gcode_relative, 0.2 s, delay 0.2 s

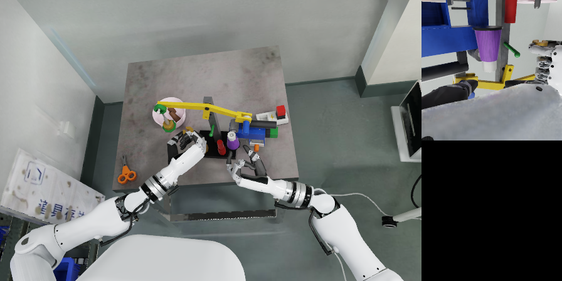R 477 -54 152, 88 47 5, -47 88 1, 34, tips -39 123 190, -45 174 208, -50 121 152, -70 125 143, -91 130 136. L 536 96 137, 98 10 -17, 11 -99 1, 30, tips 21 96 202, 22 161 214, 33 118 159, 55 122 155, 77 127 151. Camera 123 -129 908, 44 18 -88, 9 -98 -15

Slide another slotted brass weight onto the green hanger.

T1 G91 G1 X0.0 Y0.0 Z0.0 A0.0 B0.0 C0.0 S37.5
T2 G91 G1 X2.1 Y5.8 Z22.5 A-0.1 B-0.1 C6.9 S0.0
